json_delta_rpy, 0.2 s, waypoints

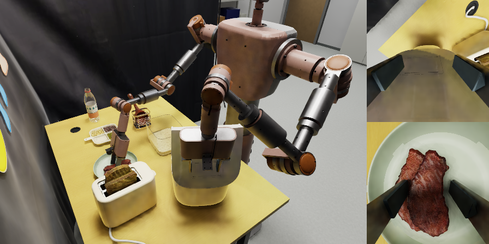R 673 -149 30, 39 15 -91, -3 -98 -18, 63. L 512 320 317, -11 -17 -98, 85 -53 0, 78. Camera 857 722 847, -46 -69 -56, -83 55 0

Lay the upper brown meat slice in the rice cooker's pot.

{"right": {"position": {"x": 0.0, "y": 0.2, "z": 0.0}, "grip": 0.72}, "left": {"position": {"x": 0.1, "y": 0.1, "z": 0.0}}}
